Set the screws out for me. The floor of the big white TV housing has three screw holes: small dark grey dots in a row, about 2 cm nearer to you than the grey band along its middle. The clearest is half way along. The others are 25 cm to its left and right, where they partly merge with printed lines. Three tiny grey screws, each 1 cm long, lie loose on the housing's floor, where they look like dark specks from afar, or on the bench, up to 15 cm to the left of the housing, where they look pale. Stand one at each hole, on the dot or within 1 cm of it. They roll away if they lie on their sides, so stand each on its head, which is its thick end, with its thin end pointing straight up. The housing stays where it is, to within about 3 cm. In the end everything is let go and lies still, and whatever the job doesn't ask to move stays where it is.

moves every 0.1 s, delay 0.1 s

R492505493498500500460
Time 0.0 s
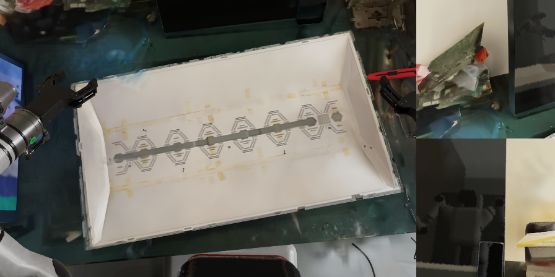C576 R587664313477529593597500524066e574652195 L428663317527558577595496470066e425650220

R485510487496500500460
R473519477486501499460
R467524470477502498478e506494481
R467523469474501496490e522494495
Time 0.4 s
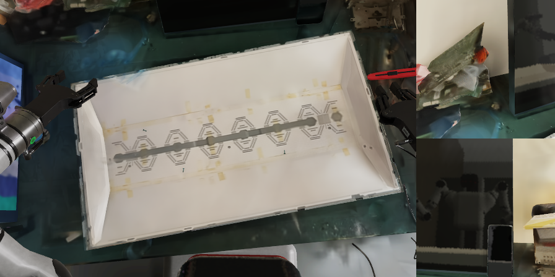C576 R575670306478546586597506522016e573652194 L428663317527558577595496470066e425650220

R475523469473501493500
R475520474473501493500
R473516477473501494500e529495564
R474514478473501494500e524489575
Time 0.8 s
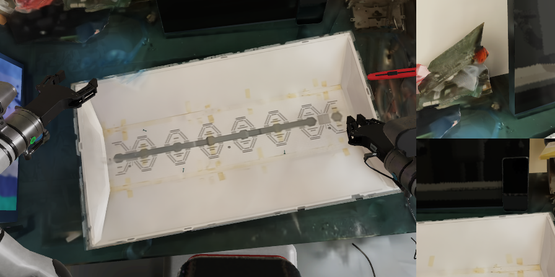C576 R564680293483578561598510514014e580650205 L428663317527558577595496470066e425650220

R476513479474500492500
R474515478474501493500
R471515477473502494500e483481563
R467518475473502494500e479481552
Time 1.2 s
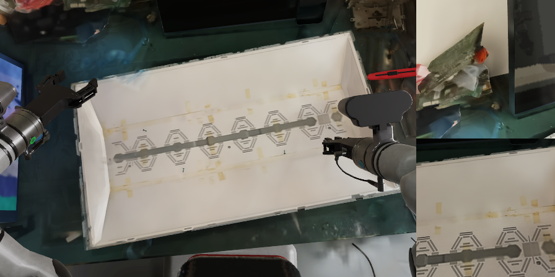C576 R556686284491595531599507507014e581646229 L428663317527558577595496470066e425650220

R468520474474502493500
R472527478478502494500
R477532483482501496500
R488528491490501498500e499494508
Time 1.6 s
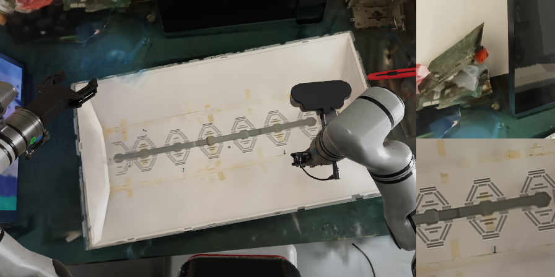C576 R544698274501600493600499501014e573641244 L428663317527558577595496470066e425650220

R494521497497500500500e511495503
R502510502
R502504500
hold
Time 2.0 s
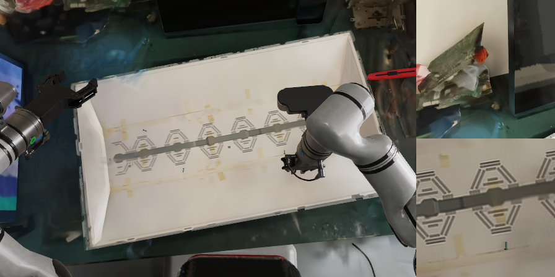C576 R542703273501600491600499502014e573639245 L428663317527558577595496470066e425650220

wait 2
R499502502
R497503505
R497502505
R496501505e507489510
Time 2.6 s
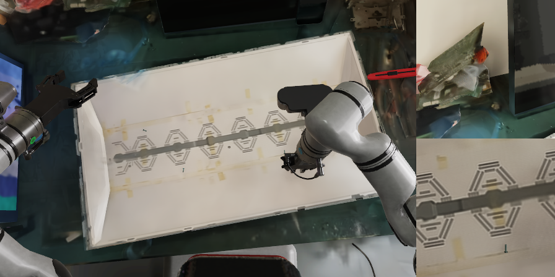C576 R542704274501600491600499501014e574639246 L428663317527558577595496470066e425650220

R496502506e508487512
R499500508
R498501507
R496502507
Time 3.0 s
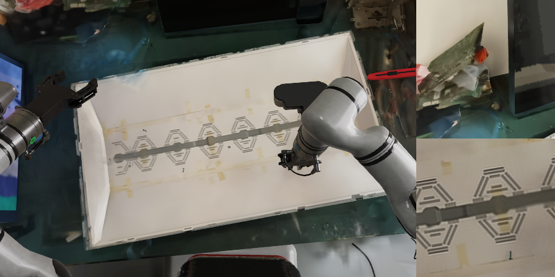C576 R541705276501600491600499501014e575636248 L428663317527558577595496470066e425650220

R496501506
R495501506e500492508
R495502506e500491509
R498501507
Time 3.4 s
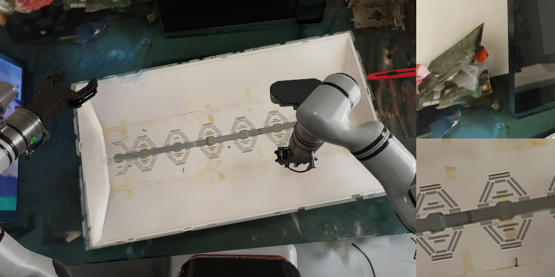C576 R539706278500600490600500501014e575634250 L428663317527558577595496470066e425650220

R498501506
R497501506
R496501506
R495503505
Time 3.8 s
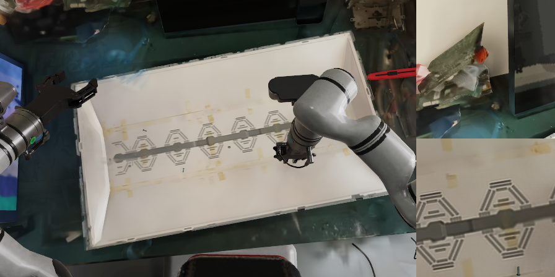C576 R539707280501600491600499501014e574633252 L428663317527558577595496470066e425650220

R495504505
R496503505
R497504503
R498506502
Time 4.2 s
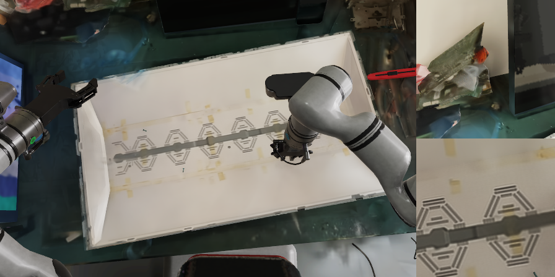C576 R537708282501600491600499501014e573633252 L428663317527558577595496470066e425650220

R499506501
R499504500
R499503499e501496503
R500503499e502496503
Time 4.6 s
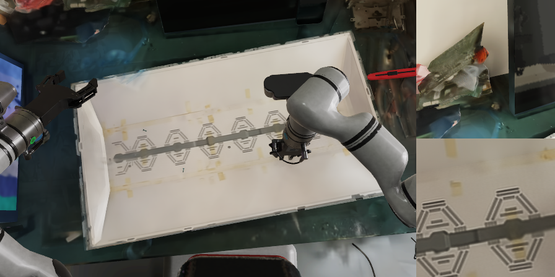C576 R537710282501600491600500501014e572633252 L428663317527558577595496470066e425650220

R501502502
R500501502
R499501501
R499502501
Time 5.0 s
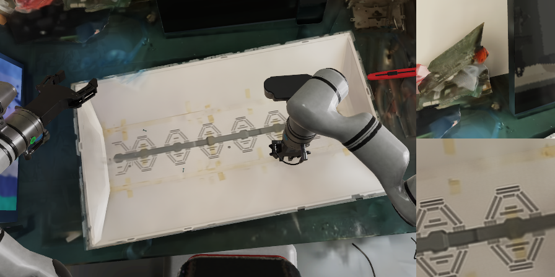C576 R537711282501600491600500501014e573632253 L428663317527558577595496470066e425650220

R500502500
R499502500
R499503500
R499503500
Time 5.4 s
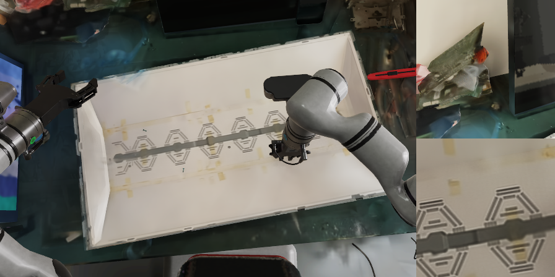C576 R537712283501600491600499501014e573632253 L428663317527558577595496470066e425650220

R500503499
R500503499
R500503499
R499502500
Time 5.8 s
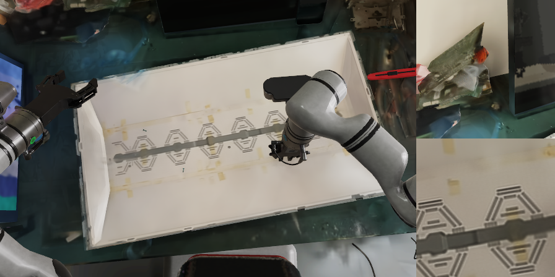C576 R537713283501600491600499501014e573632253 L428663317527558577595496470066e425650220

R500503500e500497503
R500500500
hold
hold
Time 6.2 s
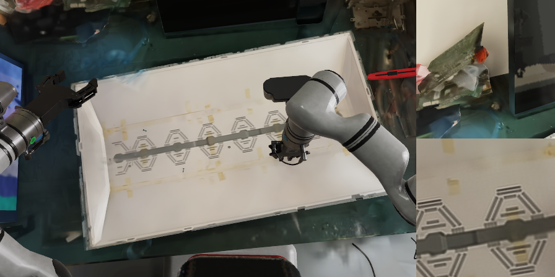C576 R537713283501600491600499501013e573632253 L428663317527558577595496470066e425650220

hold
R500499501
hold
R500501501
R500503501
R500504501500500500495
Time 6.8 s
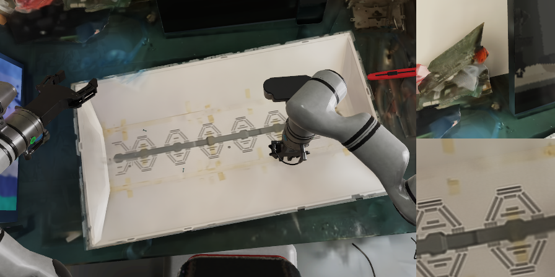C576 R537713282501600490600500501013e573632253 L428663317527558577595496470066e425650220

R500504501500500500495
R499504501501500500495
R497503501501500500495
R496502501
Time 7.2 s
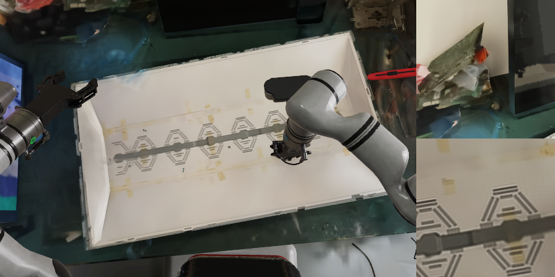C576 R538714283502600491600498501000e573632253 L428663317527558577595496470066e425650220

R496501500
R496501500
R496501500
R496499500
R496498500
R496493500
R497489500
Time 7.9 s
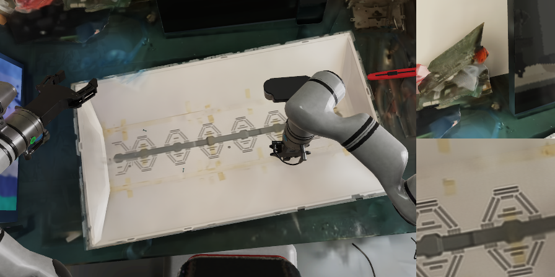C576 R537713282501600491600499501000e573632253 L428663317527558577595496470066e425650220

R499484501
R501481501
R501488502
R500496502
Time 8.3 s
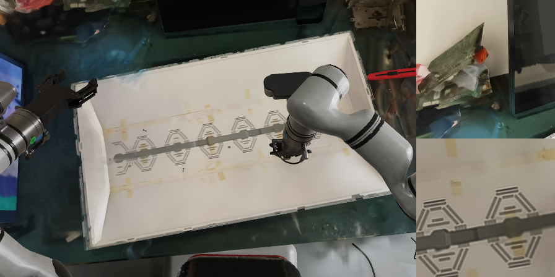C576 R537707283501600491600499501000e574630254 L428663317527558577595496470066e425650220

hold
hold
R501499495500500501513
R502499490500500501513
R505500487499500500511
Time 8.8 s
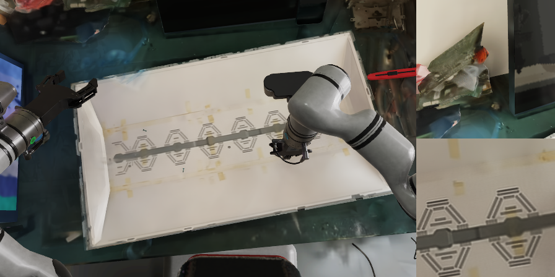C576 R537707281500600491600500501011e575631253 L428663317527558577595496470066e425650220

R505500488
R504500489
R504500491
R503500494
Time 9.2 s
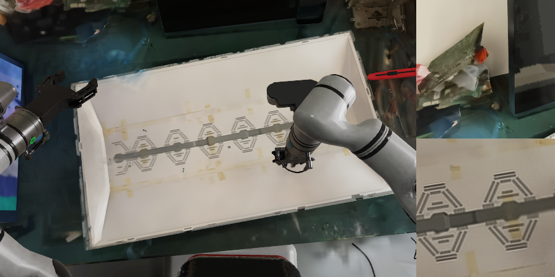C576 R538707277500600491600500502012e577632252 L428663317527558577595496470066e425650220

R503500495
R503501493
R504501492
R503500494
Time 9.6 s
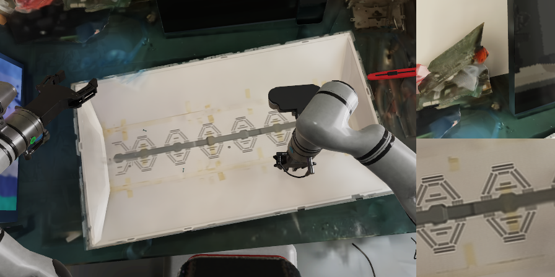C576 R539707274500600490600500502012e578633250 L428663317527558577595496470066e425650220

R502500497
hold
hold
hold
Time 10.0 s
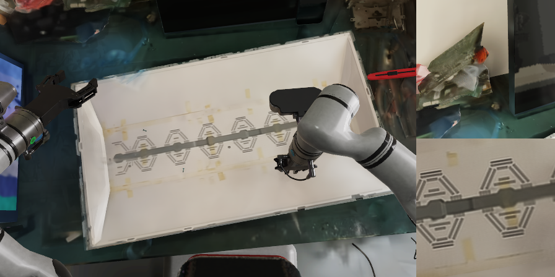C576 R539707274500600490600500502012e579634249 L428663317527558577595496470066e425650220

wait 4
R505493497
R509486493
R514479489
R517474486
R516477488
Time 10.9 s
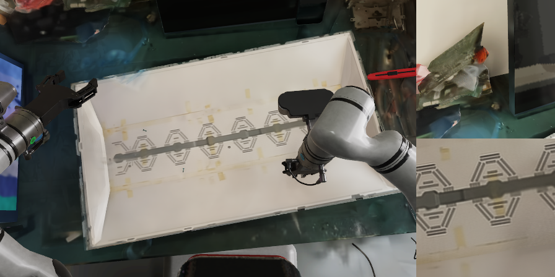C576 R544699269501600490600499502012e583632249 L428663317527558577595496470066e425650220

R513482491e520484502
R507490495e515486503
R504496501
R499499502
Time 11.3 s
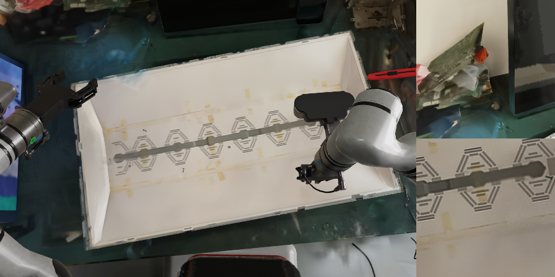C576 R548694267501600490600499501012e589628249 L428663317527558577595496470066e425650220

R498499501
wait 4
R506500510501496501500
R513501519501493501500
R521501527501484500500
R522500531501475501500e513478508
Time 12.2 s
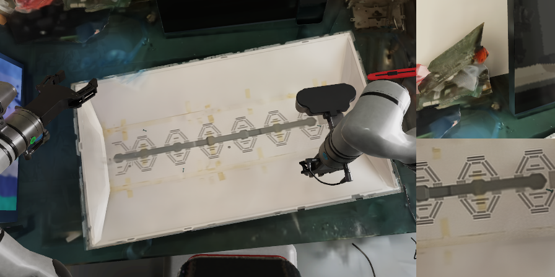C576 R551695272501600491599500512012e590626249 L428663317527558577595496470066e425650220

R522500530502473501500e512478507
R521499528503473501500
R519500524502473501500
R518500524501473501500
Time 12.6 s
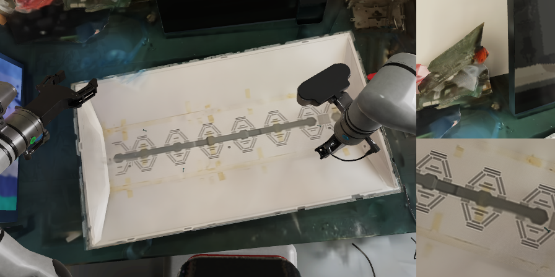C576 R560695284502600494583502556012e594618252 L428663317527558577595496470066e425650220

R517500524501473500500
R517500524502473500500
R518504524502472500500
R519508525501472500500
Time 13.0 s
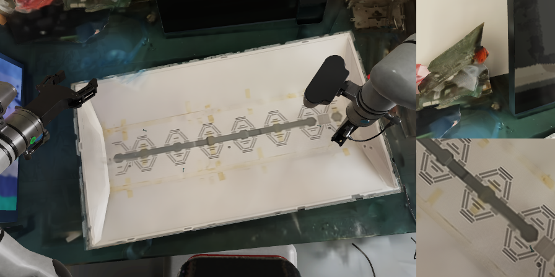C576 R567696294503600497552501586012e595614254 L428663317527558577595496470066e425650220

R515518521501475500500
R510527516501478500500
R504528506500488500500
R500524501
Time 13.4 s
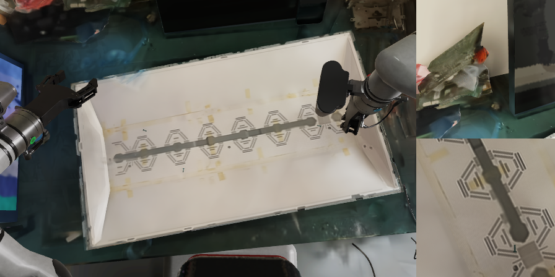C576 R572703300504600499525500597012e594614255 L428663317527558577595496470066e425650220

R499514498
R500506497
R500501499
R500501499
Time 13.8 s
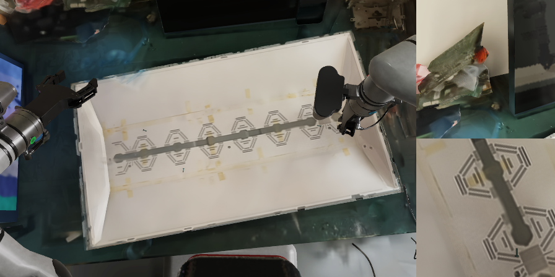C576 R571708300503600499524500597012e592617255 L428663317527558577595496470066e425650220

R500501498
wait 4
R498501500
R495502500
R494502500
R493501501
R493501502
R494501502
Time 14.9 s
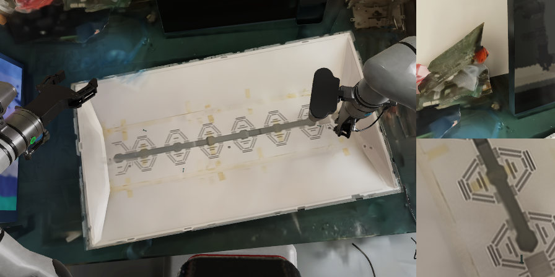C576 R569708300503600499524500597012e591617255 L428663317527558577595496470066e425650220

R494501502
R493501502500500499500
R493501502
R493501501
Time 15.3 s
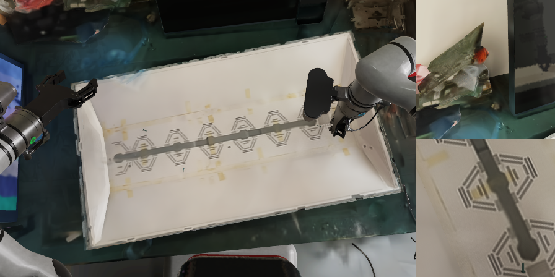C576 R566709300504600499524500597012e589618256 L428663317527558577595496470066e425650220

R493501501
R494501501
R494502501
R494502501
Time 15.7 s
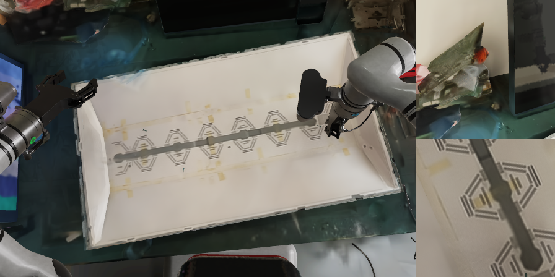C576 R564710300504600499524500597012e587618257 L428663317527558577595496470066e425650220

R493502502
R495503502
R497505501
R498505501
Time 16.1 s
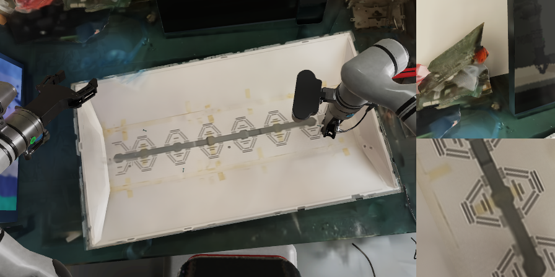C576 R562711300504600499524500597012e586619257 L428663317527558577595496470066e425650220

R499504501
R500502501
R500502501
R500502501
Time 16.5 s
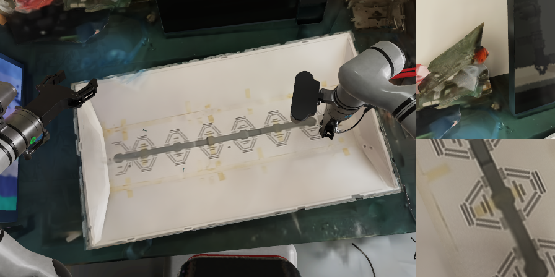C576 R562713300504600499524500597012e585620257 L428663317527558577595496470066e425650220

R500502501
R500502501
R500500500
hold
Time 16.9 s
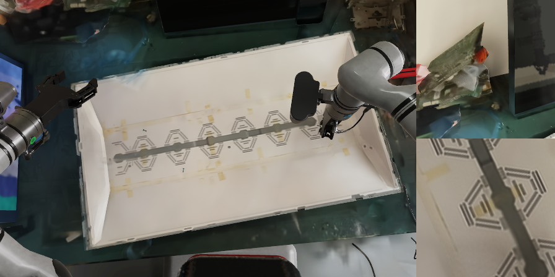C576 R562713300504600499524500597012e585620257 L428663317527558577595496470066e425650220

R500499500
hold
hold
hold
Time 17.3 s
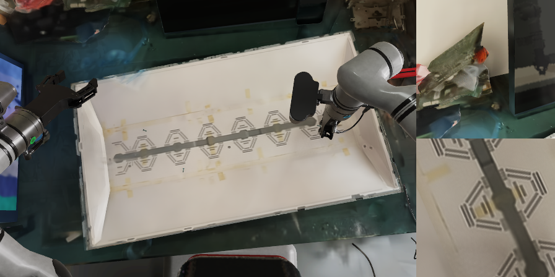C576 R562713300504600499524500597012e585620257 L428663317527558577595496470066e425650220

hold
R501500501
R501500502
R501501501
R499503501
R499503501500500500496
R499504501
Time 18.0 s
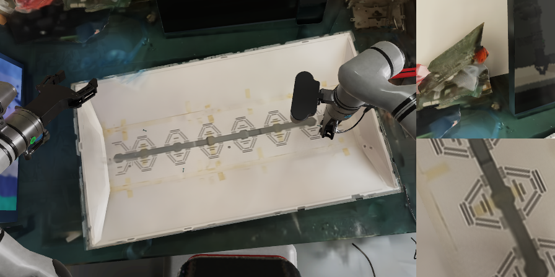C576 R562713301504600499524500597010e585620257 L428663317527558577595496470066e425650220

R499503500500500500495
R499502499500500500495
R498502498
R499501499
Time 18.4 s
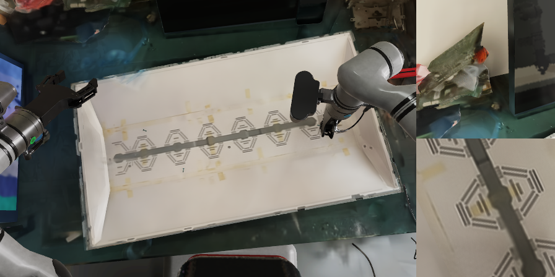C576 R562714301504600499525500597003e584620257 L428663317527558577595496470066e425650220

R499501499
R499501499
R499500499499499500506
R499498499
R499493499
R499489499
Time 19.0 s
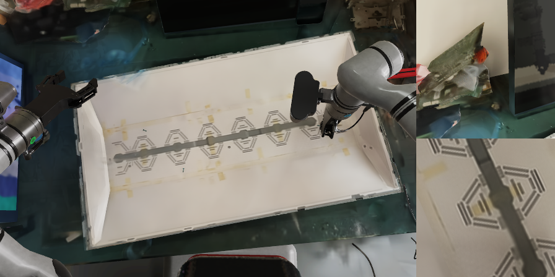C576 R562713300504600498524501597003e585619258 L428663317527558577595496470066e425650220

R500483503
R500480504
R500486504
R500494503
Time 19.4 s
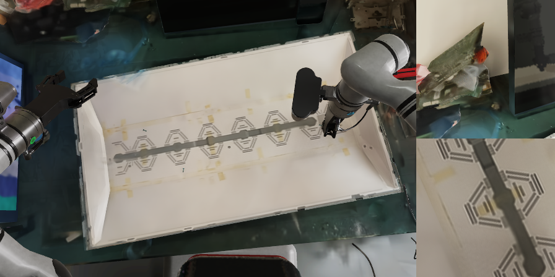C576 R562708300504600498524501597003e586617258 L428663317527558577595496470066e425650220

R500498502
R500498502
R500498502
R500498503
R500498502
R500499501
hold
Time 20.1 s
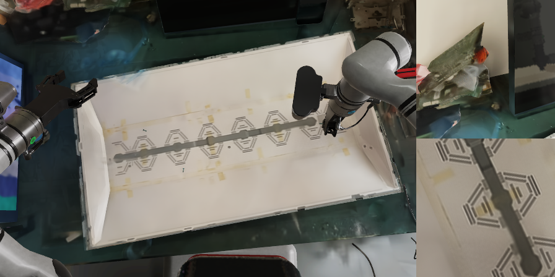C576 R562707301504600498524501597003e586617258 L428663317527558577595496470066e425650219

hold
hold
R499493500 L511505493500504501460
R499486500 L523509486499507502460
R491485497501500503500 L531512481498511501460
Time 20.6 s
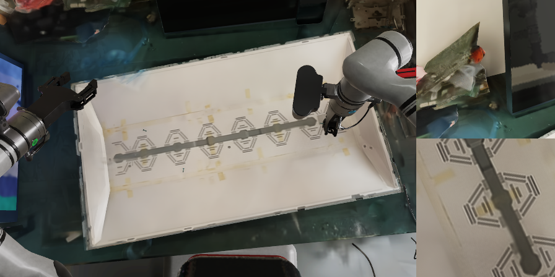C576 R562705300504600498524501597003e587617258 L430664316528559576594497467045e426650218

R484487494501499505500 L531513481499513502479e496501483
R483491491500498505500 L527512482499512502490e492499482
R480496489501497507500 L524511482499513502500
R474500487502497510500 L527511482499515502500
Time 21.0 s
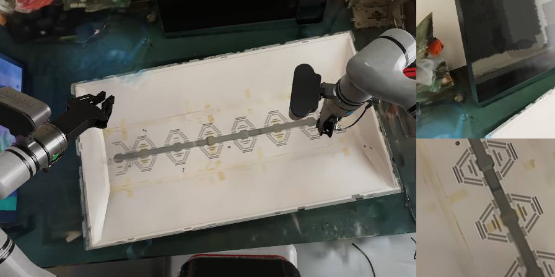C576 R554700298496600500521500598003e589616256 L444669307541561568586500448014e425651213

R480502489501498508500 L521509486499511501500
R481502490501497509500 L521509485500512501500e490497490
R476503489502496512500 L526511482501516501500e487495490
R484503491502498509500 L515508488500511501500
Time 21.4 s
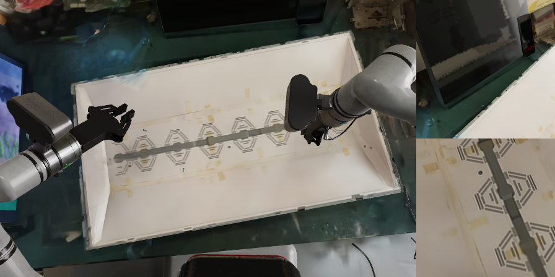C576 R545701294482598503516500599003e593620252 L455673300553562558573502431014e423650210

R484503491502498509500 L516507489500511501500
R478503490503497512500 L525510484501516501500
R474504487503496514500 L530512480502519500500
R474504487503496514500 L529511481502519500500e491496501
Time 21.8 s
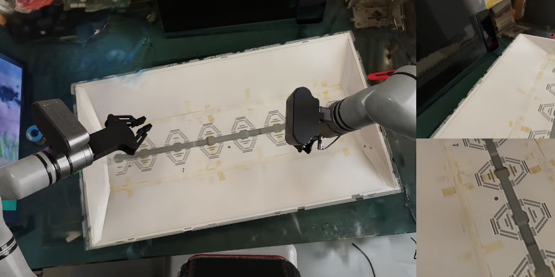C576 R537702291467594506511498599003e597625245 L463677295563561547557505418014e421650210

R474503487503496514500 L530511481502519499500e491496503
R474503487503497514500 L528510482503518499500
R474502488503497514500 L529511482503517498500
R474502488504497514500 L530511481503518497500
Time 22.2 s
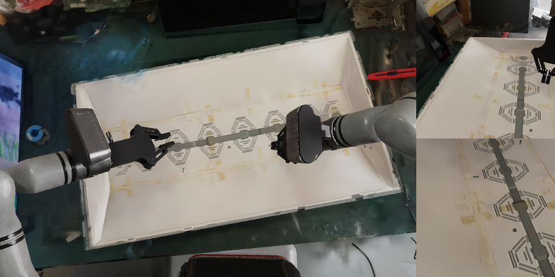C576 R527702286450586508506494600003e599631237 L475682287574559531533508406014e420649211

R482502491502499509500e497515483 L520506487502511498500
R483502491502499508500 L521506488502510498500
R478501491504497510500 L527510484504513497500e499499504
R480502490502498509500 L525509486502512497500e497499504
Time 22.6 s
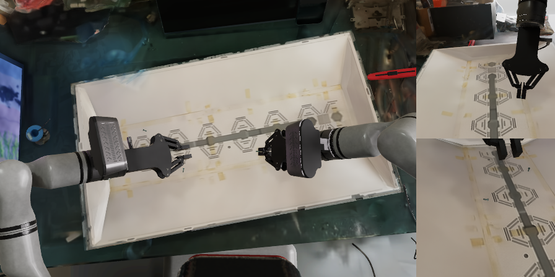C576 R520703284440579511504489599003e598636230 L484685281580556521518511402014e421649213

R480502490501499508500 L521511491502509498500
R479502490502499508500 L523514492503509498500
R480503489502499507500 L523514491502508498500
R484502492501499506500 L518511494501506498500
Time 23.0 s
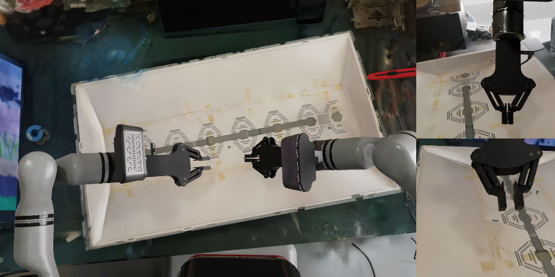C576 R512703280430571512502485599003e596640225 L494691276584553510503514401014e422650216

R489501494500500504500 L512507497501504498500e496498505
R491501495500500503500 L509507499e494497503
R491502495 L505508502
R491501495 L506508501
